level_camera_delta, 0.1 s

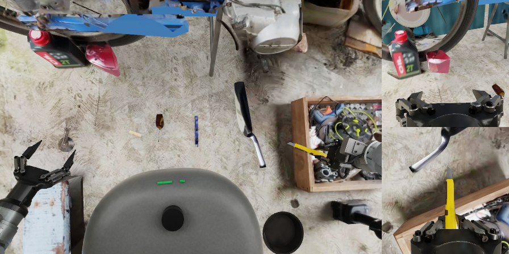R 491 744 -34, -1 100 1, 35 0 94, 20. L -328 654 -10, 23 59 77, 96 -2 -28, 97. Camera 894, 7 99 7, 100 -7 0

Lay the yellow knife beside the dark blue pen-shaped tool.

R428505515500518500480
